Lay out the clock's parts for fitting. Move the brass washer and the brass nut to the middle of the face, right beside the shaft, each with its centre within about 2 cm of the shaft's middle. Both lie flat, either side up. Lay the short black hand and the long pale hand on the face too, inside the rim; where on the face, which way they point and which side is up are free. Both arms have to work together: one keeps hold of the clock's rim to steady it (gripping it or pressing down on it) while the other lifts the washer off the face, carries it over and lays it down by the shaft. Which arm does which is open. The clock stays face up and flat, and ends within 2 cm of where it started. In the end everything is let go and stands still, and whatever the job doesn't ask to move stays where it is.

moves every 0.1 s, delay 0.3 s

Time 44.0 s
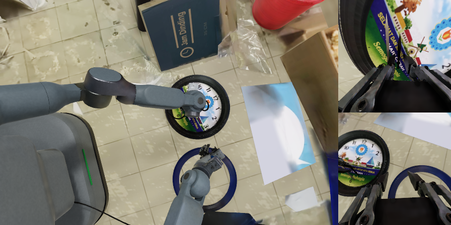C585 R551755228537587531564500423056e488641135 L521777279501600499600499496025e440661285

L495453498
L496456497
L498474496e494494517
L501491497e500495508
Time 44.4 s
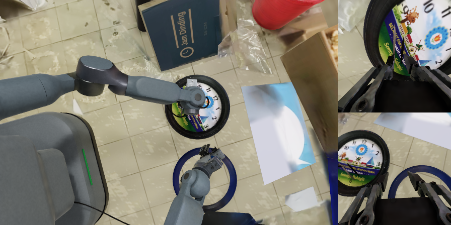C585 R551755228537587531564500423056e488641135 L518765281500600500600500497026e434662294

hold
hold
L502499499
L502499499
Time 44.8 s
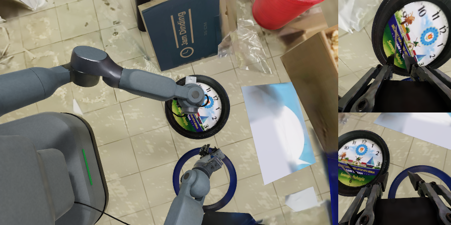C585 R551755228537587531564500423056e488641135 L517756280501600499600499496026e431661300

hold
hold
hold
hold
hold
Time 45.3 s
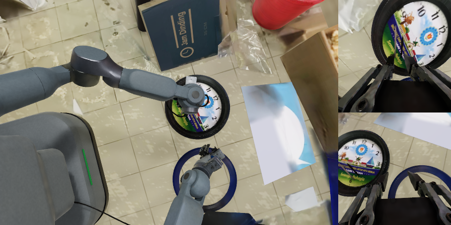C585 R551755228537587531564500423056e488641135 L517756280501600499600499496026e431661300

hold
hold
hold
hold
